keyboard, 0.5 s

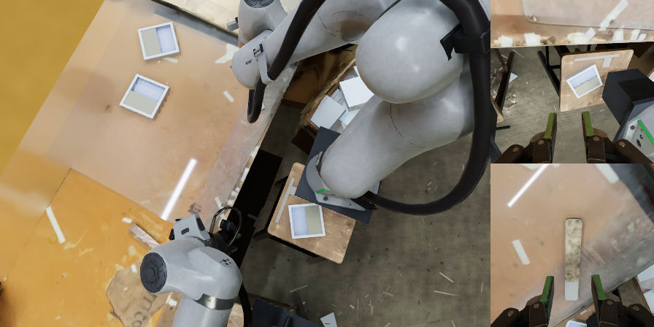R 24 922 499, -2 100 0, 91 2 41, 46. L -31 913 1, 38 91 15, 27 -27 92, 32. Camera 1007, 0 97 23, 100 0 0

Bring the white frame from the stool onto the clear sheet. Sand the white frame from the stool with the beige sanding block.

R> f5 e1 L> d115 f82 s4 k7 q6 l3 x1
